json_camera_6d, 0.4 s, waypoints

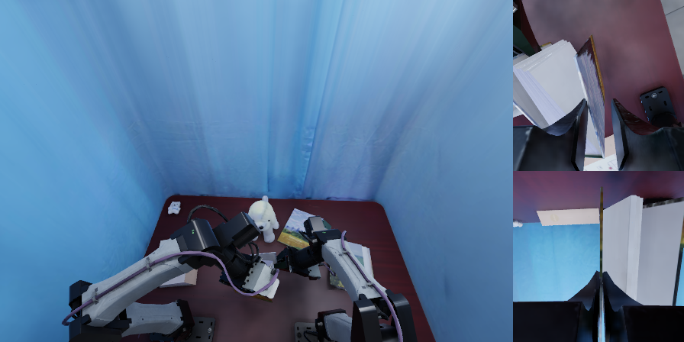R 51 315 729, -70 54 47, 5 69 -72, 2. L -26 301 606, 51 72 48, -45 70 -56, 25. Camera 881, -1 -69 -72
{"right": {"position": [0.051, 0.315, 0.729], "rotation": [0.710, 0.483, 0.513, 0.050, 0.692, -0.720], "gripper": 0.002}, "left": {"position": [-0.026, 0.301, 0.606], "rotation": [0.735, -0.063, -0.676, -0.453, 0.696, -0.558], "gripper": 0.025}}

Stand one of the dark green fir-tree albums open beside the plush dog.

{"right": {"position": [0.051, 0.315, 0.729], "rotation": [0.710, 0.483, 0.513, 0.050, 0.692, -0.720], "gripper": 0.000}, "left": {"position": [-0.030, 0.304, 0.605], "rotation": [0.739, -0.051, -0.672, -0.465, 0.683, -0.564], "gripper": 0.025}}
